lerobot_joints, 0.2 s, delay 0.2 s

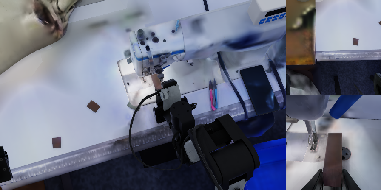R joints 6 114 28 63 2 0, 426 -186 22, 92 8 -38, 9 -100 1, 23. L joints 12 77 99 -83 7 11, 277 269 306, 49 -1 -87, 0 -100 1, 98. Camera 51 -17 1045, 35 -10 -93, -28 -96 0
{"right_j1.pos": 6.4, "right_j2.pos": 113.7, "right_j3.pos": 28.0, "right_j4.pos": 63.3, "right_j5.pos": 1.6, "right_j6.pos": 0.3, "right_grip.pos": 23, "left_j1.pos": 12.3, "left_j2.pos": 76.5, "left_j3.pos": 98.5, "left_j4.pos": -83.3, "left_j5.pos": 6.8, "left_j6.pos": 10.6, "left_grip.pos": 100}

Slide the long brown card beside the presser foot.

{"right_j1.pos": 7.1, "right_j2.pos": 116.1, "right_j3.pos": 30.2, "right_j4.pos": 62.8, "right_j5.pos": 3.0, "right_j6.pos": 1.2, "right_grip.pos": 17, "left_j1.pos": 12.3, "left_j2.pos": 76.5, "left_j3.pos": 98.5, "left_j4.pos": -83.3, "left_j5.pos": 6.8, "left_j6.pos": 10.6, "left_grip.pos": 100}
